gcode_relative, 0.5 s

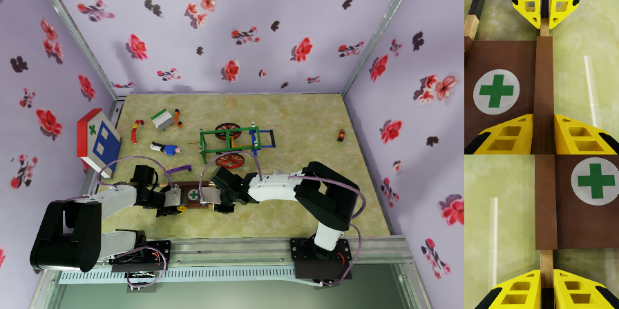R 161 55 16, 1 50 -86, 100 2 3, 10. L 159 174 23, 4 -72 -69, -100 -3 -3, 17. Camera -106 -5 847, 50 -1 -86, -1 -100 0

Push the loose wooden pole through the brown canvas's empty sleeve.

T1 G91 G1 X0.3 Y0.7 Z0.9 A-0.1 B0.0 C0.2 S4.0
T2 G91 G1 X-0.7 Y-0.8 Z0.7 A-0.5 B0.1 C-0.2 S11.1
